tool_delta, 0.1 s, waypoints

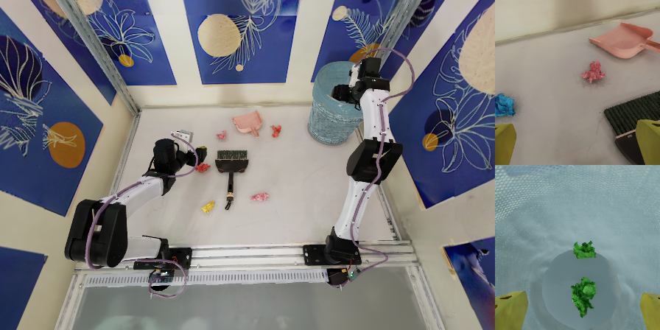R 404 627 695, 9 74 66, 99 1 -15, 77. L -225 701 505, 28 44 86, 95 -1 -31, 83. Camera 846, -1 86 51, 100 1 0

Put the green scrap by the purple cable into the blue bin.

R528505470495506502501 L500501500500500500499
